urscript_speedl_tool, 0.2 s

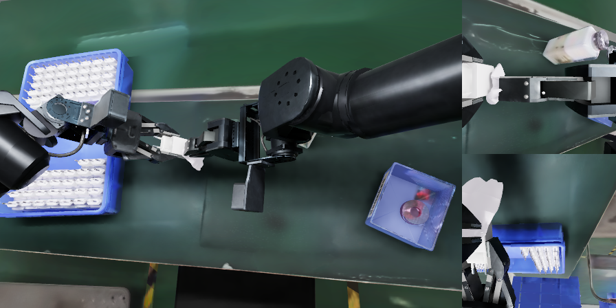R -183 534 177, -87 50 5, -50 -87 2, 9. L -234 540 189, 66 75 -3, -5 0 -100, 36. Camera 715, -19 94 29, 98 19 0

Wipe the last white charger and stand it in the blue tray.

speedl(in_tool([-0.042, 0.001, 0.000, 0.00, 0.00, 0.00]), a=5) # right
rq_move(255) # right
speedl(in_tool([-0.004, 0.000, 0.002, 0.00, 0.00, 0.00]), a=5) # left
rq_move(255) # left
